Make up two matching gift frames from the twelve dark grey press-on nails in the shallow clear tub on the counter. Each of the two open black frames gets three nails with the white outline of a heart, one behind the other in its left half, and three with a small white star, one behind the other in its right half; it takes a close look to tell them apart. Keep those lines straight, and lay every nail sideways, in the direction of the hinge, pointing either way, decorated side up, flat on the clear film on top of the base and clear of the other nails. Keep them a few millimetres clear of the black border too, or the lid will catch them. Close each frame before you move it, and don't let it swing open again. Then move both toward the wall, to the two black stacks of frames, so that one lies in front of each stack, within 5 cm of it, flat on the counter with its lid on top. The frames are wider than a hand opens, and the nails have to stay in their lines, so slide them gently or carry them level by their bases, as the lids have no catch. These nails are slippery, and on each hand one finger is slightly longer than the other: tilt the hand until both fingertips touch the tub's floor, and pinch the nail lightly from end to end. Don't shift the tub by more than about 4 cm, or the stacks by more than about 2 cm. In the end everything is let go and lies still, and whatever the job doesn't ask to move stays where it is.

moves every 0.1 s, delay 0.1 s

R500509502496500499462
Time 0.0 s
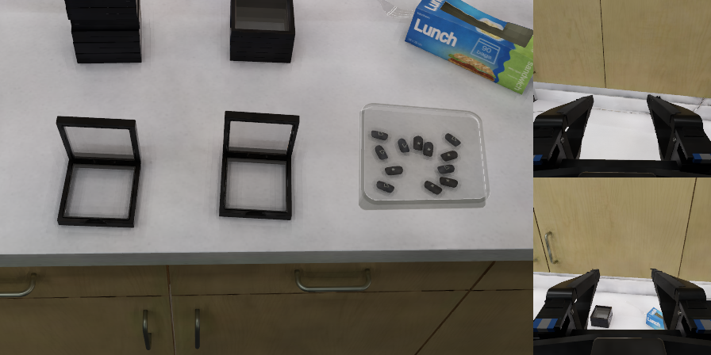C556 R558556340483490598599498517059 L407555306472490595596502528066

R500518505492500499462
R500534509486501498475
R502546512481502497494
R502557515475502496500
R502562516472501496500
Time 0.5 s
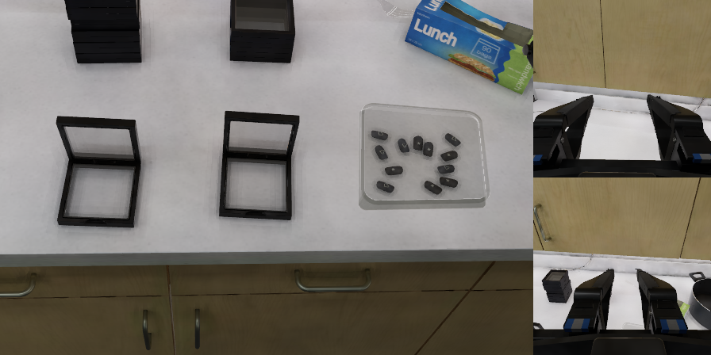C556 R557575344484518597599498517028 L407555306472490595596502528066

R502562516471502496500
R503558517471502496500
R502557517471502496500
R503557518471502496500
R502556518471502496500
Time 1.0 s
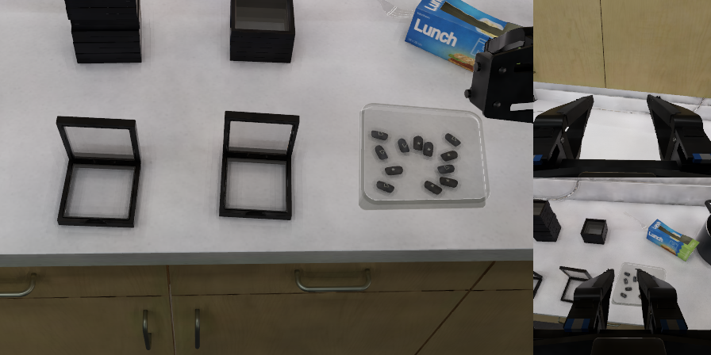C556 R558604350488562578599499516028 L407555306472490595596502528066

R503557518471502496500
R503556518473502497500
R503556519474503497500
R503557519475502497500
R502556519475502497500
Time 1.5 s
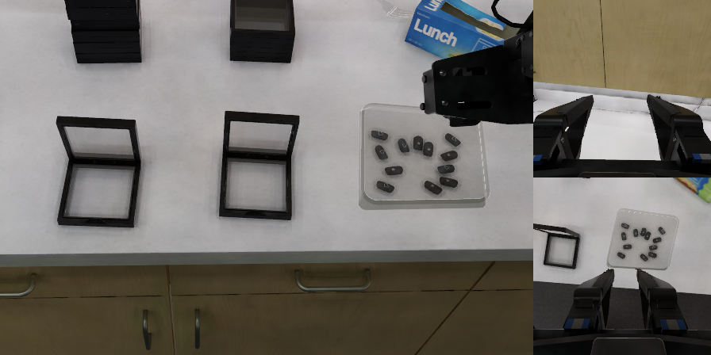C556 R558629355493588547599500515028 L407555306472490595596502528066

R503551518479502497500
R502546517482502497500
R502533514487502498500
R502522512491501499500
R502507510497501500500
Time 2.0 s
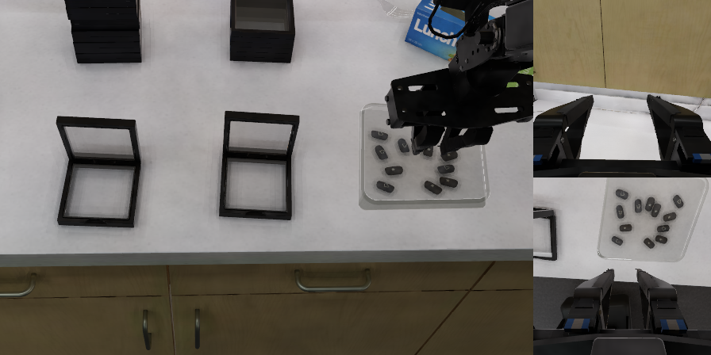C556 R558650360497598519599500514028 L407555306472490595596502528066

R502498508
R502494507
R502493506
R502492506
R502492506
R501493506
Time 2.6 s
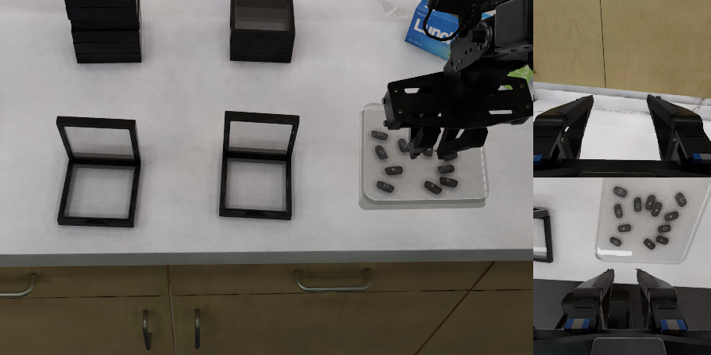C556 R559651361497598518599500513028 L407555306472490595596502528066

R500493505
R500494503
R500495502
R500497502
hold
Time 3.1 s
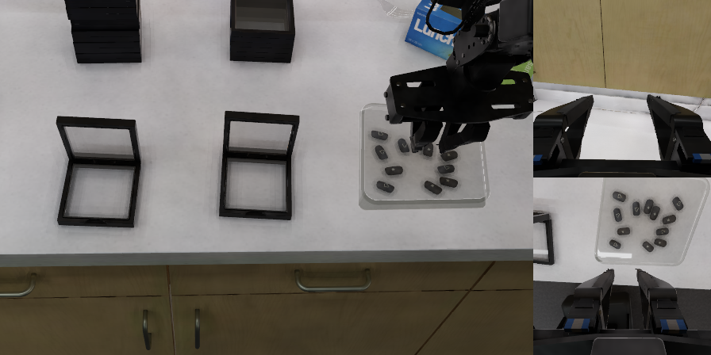C556 R559650362497598519599500513028 L407555306472490595596502528066

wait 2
R498508505497499499500
R496516509493498497500
R494533516487496495500
R490547519483494492500
R490548515486494493500
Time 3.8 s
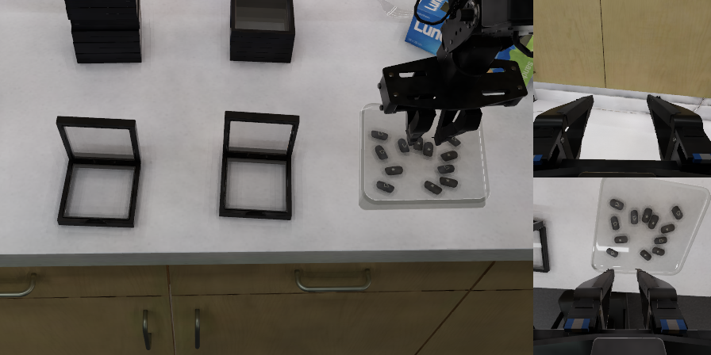C556 R559657369501600509599497516028 L407555306472490595596502528066

R491544510490495495500
R495533504494498498500
R497525500497499499500
R497516497
R497510497
